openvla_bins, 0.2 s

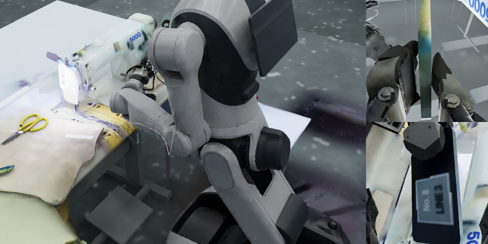R -78 -299 1765, -62 76 -18, -67 -63 -38, 102. L -144 -231 1763, 22 -67 71, -97 -8 23, 9. Camera 1353, 0 -79 -62

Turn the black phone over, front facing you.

128 128 128 128 128 128 219 129 128 128 110 171 83 0
